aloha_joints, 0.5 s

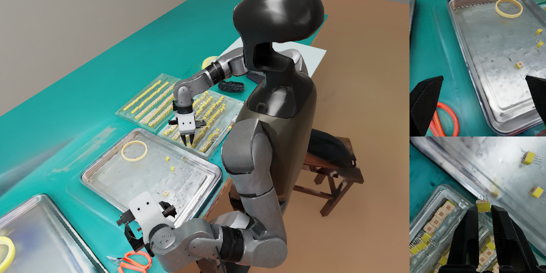R joints -74 -33 77 14 11 11 67, 237 -6 67, -26 30 -92, 77 64 -1, 11. L joints 25 22 52 -35 -9 41 -70, 165 277 132, 76 -31 -58, -34 -94 5, 82. Camera -101 438 714, 35 -57 -74, -85 -53 0
[0.442, 0.377, 0.914, -0.616, -0.166, 0.720, -1.230, 1.00, -1.289, -0.570, 1.351, 0.237, 0.198, 0.195, 1.165, 0.14]

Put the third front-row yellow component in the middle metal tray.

[0.442, 0.377, 0.914, -0.616, -0.165, 0.720, -1.230, 1.00, -1.280, -0.333, 1.311, 0.339, 0.248, 0.521, 1.018, 0.05]
